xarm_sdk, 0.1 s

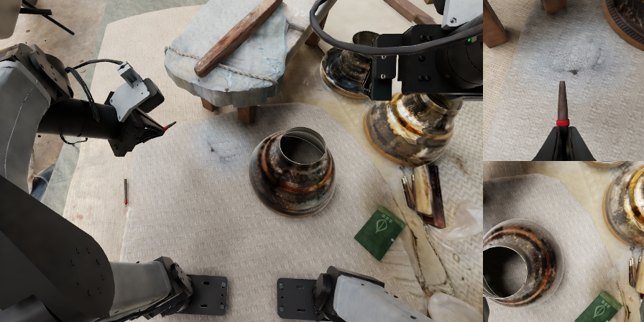R 270 -196 334, 46 -1 -89, 0 -100 1, 98. L 295 199 179, 37 -52 -77, -82 -58 0, 7. Camera 36 6 579, 44 4 -90, 4 -100 -3
right.set_servo_cartesian([269.9, -195.9, 333.7, 179.6, -27.3, 0.0])
right.set_gripper_position(850)
left.set_servo_cartesian([295.2, 198.8, 179.0, 180.0, -39.7, -54.8])
left.set_gripper_position(58)

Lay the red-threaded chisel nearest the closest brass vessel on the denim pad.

right.set_servo_cartesian([269.9, -195.8, 334.0, 179.6, -27.4, 0.0])
left.set_servo_cartesian([322.8, 203.6, 237.1, 185.8, -44.8, -57.5])
left.set_gripper_position(0)
